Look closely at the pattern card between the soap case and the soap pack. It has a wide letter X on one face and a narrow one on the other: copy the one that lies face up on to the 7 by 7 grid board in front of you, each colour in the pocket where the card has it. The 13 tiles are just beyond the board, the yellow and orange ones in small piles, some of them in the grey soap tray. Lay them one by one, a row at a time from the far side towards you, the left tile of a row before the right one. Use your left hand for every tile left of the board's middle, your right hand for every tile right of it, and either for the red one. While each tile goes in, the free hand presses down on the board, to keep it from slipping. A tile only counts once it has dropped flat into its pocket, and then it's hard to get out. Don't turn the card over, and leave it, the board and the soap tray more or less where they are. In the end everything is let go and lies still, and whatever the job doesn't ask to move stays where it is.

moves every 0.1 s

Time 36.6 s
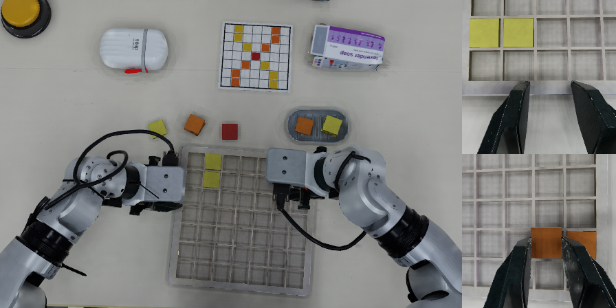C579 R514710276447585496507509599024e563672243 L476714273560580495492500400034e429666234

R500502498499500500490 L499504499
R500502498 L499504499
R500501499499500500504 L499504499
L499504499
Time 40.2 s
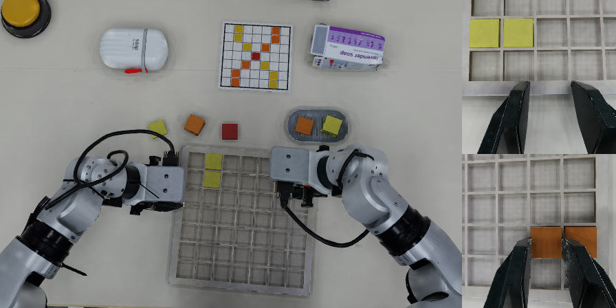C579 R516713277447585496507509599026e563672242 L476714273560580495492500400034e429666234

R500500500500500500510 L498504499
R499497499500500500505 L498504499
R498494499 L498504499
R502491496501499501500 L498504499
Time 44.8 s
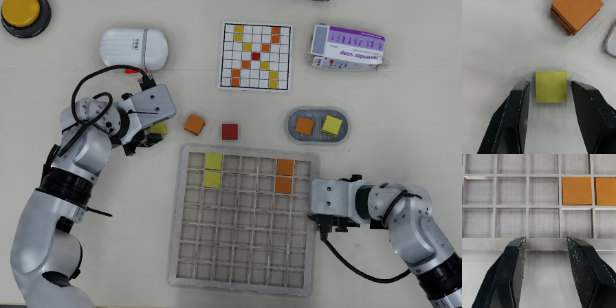C579 R526713269439579504507500600034e573671226 L465714301541590515537499407034e439663249

R502504498
R502504499
R502504499
R502504498 L500500500500499500483
R502504498 L500500500500499500483
R502504499 L500499500500500500491
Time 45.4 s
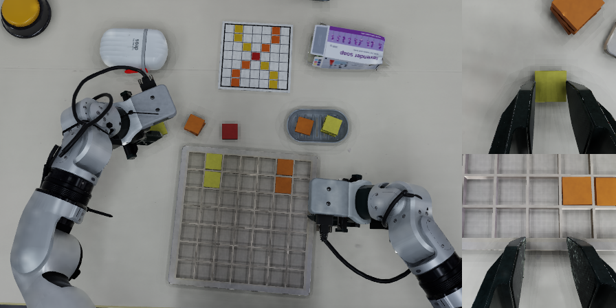C579 R526713269439579504506500600034e573671226 L465715301541590515537499407025e439663249

R502504499 L500499500500500500493
R502504498 L500495500500500500493
R502504498 L500490501500500500493
R502504499 L502485499
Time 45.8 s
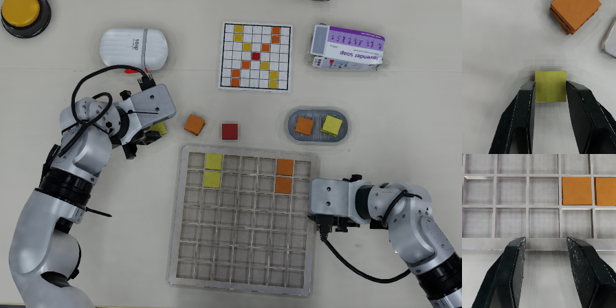C579 R526713269439579504506500600034e573671226 L465713300540590515537499407025e439663249

R502504499 L504481498500501499490
R502504498 L517485484499507498490
R502504499 L529490472498512496490
R502504499 L543495457497518495490
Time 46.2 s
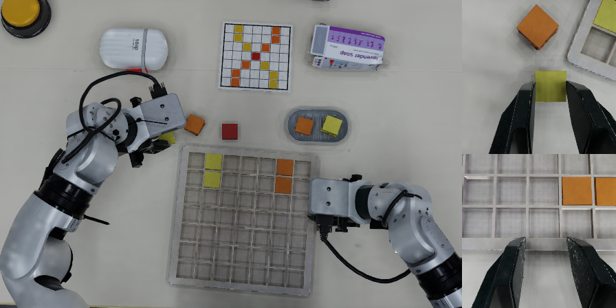C579 R526713269439579504506500600034e573671226 L471709294543590510528497404025e437663248

R502504498 L550496449497522494490
R502504499 L553497446497523495490
R502504499 L552498447497522495490
R502504498 L541499457497518496490
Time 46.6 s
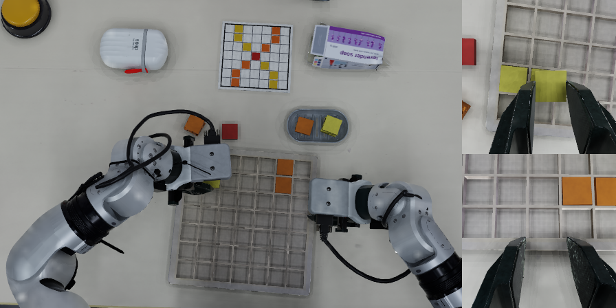C579 R526713269439579504506500600034e573671226 L490708276550587494501493400025e438666246

R502504498 L529500467497513497490
R502504499 L515504482498507499490
R502504499 L506507492499503500490
R502504498 L501508498
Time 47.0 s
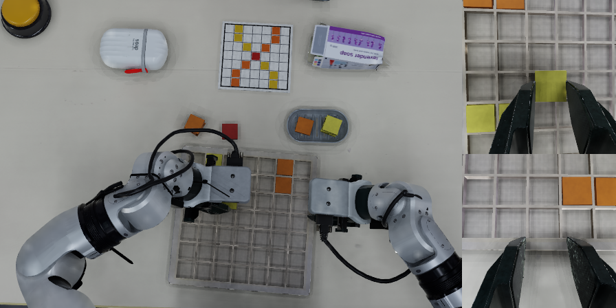C579 R526713269439579504506500600034e573671226 L495709270550586487492490401025e440668247

R502504498 L501508499
R502504499 L501506500
R502504499 L500503500
R502504499
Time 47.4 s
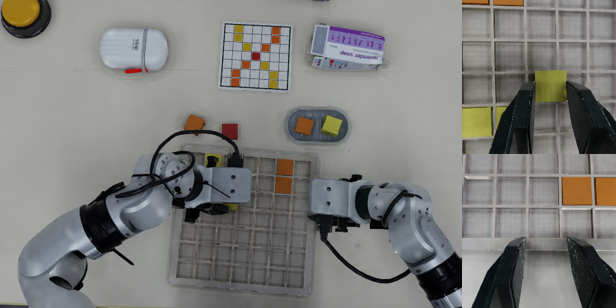C579 R526713269439579504506500600034e573671226 L495711270550586487492490401025e440668246

R502504498
R502504498
R502504499
R502504499
R502504498
R502504499 L500503501
R502504499 L501505501500499499490
R502504498 L501505501
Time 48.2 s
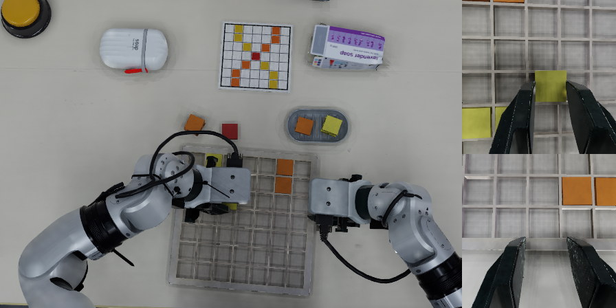C579 R526713269439579504506500600034e573671226 L495712270551585488492490401025e440669246

R502504498 L501504500
R502504498 L501502501
R502504499 L501501501
R502504499 L500500502
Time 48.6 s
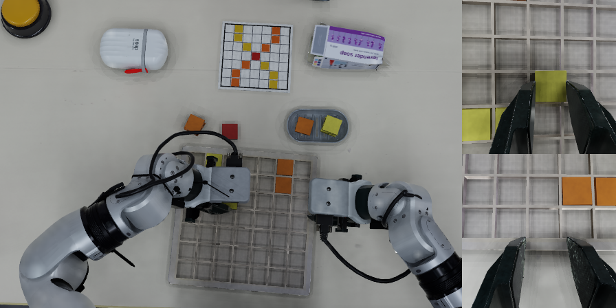C579 R526713269439579504506500600034e573671226 L495713270551585488492490401025e440669246

R502504498 L499500503
R502504498 L499500504
R502504499 L498500504
R502504499 L498500503
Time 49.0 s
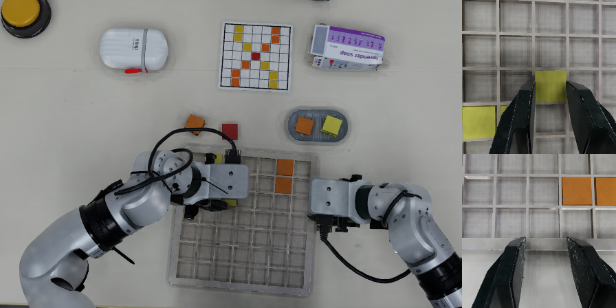C579 R526713269439579504506500600034e573672226 L495713271551585488493490401024e440669246

R502504499 L499499502
R502504499
R502504499
R502504499
R502504498
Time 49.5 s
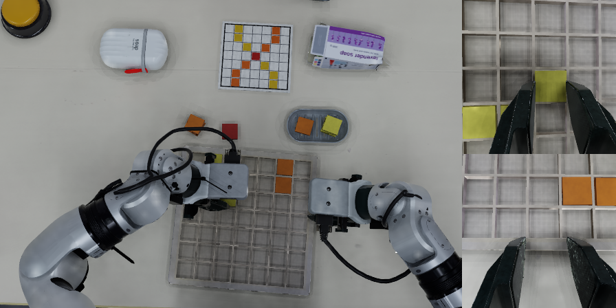C579 R526713269439579504506500600034e573672226 L495713271551585487492490401024e440669246

R502504498
R502504499
R502504498
R502504498
R502504499 L499500501500500501514
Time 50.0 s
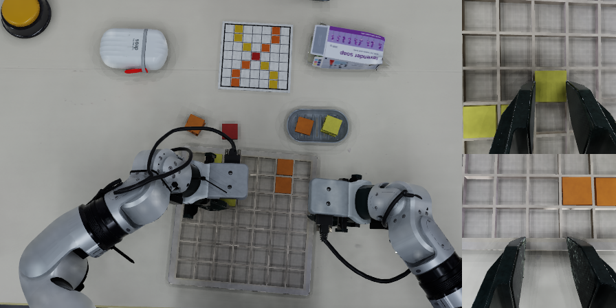C579 R526713269439579504506500600034e573672226 L495713272551585487492490401026e440669246

R502504499 L500500500500500500510
R502504498 L500498500500500500505
R502504498 L500495498
R502504498 L494492498
